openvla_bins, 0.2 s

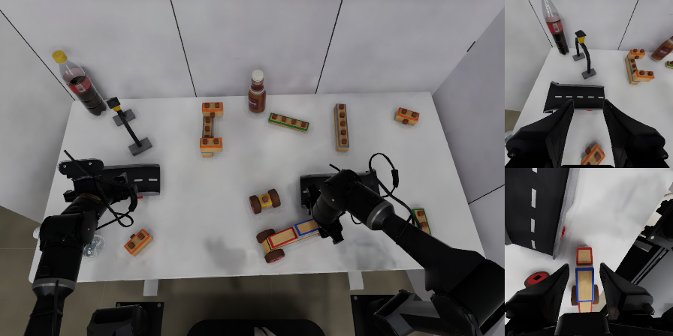R 165 138 793, -3 46 89, 37 83 -42, 52. L -325 26 728, -8 -36 93, 99 -10 5, 47. Camera 852, 0 -43 -90

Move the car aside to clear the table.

128 131 134 132 129 129 135 128 128 128 128 128 128 121
